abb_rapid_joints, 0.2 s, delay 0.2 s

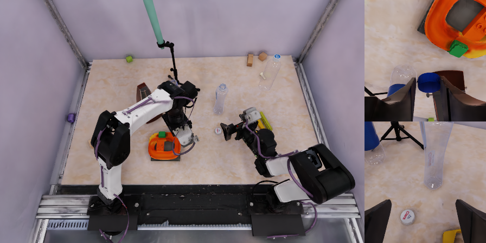R joints 22 80 7 68 -5 0, 315 -166 118, 89 45 -8, 45 -89 -1, 86. L joints -41 111 95 -73 2 111, 307 74 114, -2 -3 -100, -47 88 -1, 31. Camera -170 12 966, 49 3 -87, 0 -100 -3
T_ROB_R: MoveAbsJ [21.6,79.5,7.4,68.0,-4.9,-0.2], vmax, fine, tool0;
T_ROB_R: g_MoveTo 86.0;
T_ROB_L: MoveAbsJ [-41.3,111.4,94.7,-73.4,1.9,110.5], vmax, fine, tool0;
T_ROB_L: g_MoveTo 30.6;

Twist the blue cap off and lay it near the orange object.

T_ROB_R: MoveAbsJ [-7.0,91.4,18.9,67.2,-30.0,-3.0], vmax, fine, tool0;
T_ROB_R: g_MoveTo 86.2;
T_ROB_L: MoveAbsJ [-39.2,124.5,96.8,-68.5,3.7,113.1], vmax, fine, tool0;
T_ROB_L: g_MoveTo 0.0;
